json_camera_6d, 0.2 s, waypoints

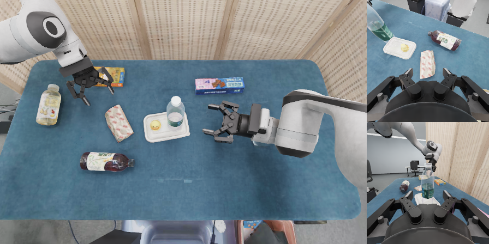R 82 -12 657, -96 -19 19, 25 -91 34, 85. L -309 -90 708, 28 75 60, -87 46 -18, 85. Camera 760, 1 -35 -94
{"right": {"position": [0.082, -0.012, 0.657], "rotation": [-0.110, -0.378, -0.919, 0.251, -0.906, 0.342], "gripper": 0.085}, "left": {"position": [-0.309, -0.090, 0.708], "rotation": [0.409, 0.468, -0.783, -0.869, 0.462, -0.177], "gripper": 0.085}}

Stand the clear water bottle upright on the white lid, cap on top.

{"right": {"position": [0.083, -0.016, 0.645], "rotation": [-0.112, -0.381, -0.918, 0.250, -0.905, 0.345], "gripper": 0.085}, "left": {"position": [-0.309, -0.090, 0.708], "rotation": [0.409, 0.468, -0.783, -0.869, 0.462, -0.177], "gripper": 0.085}}
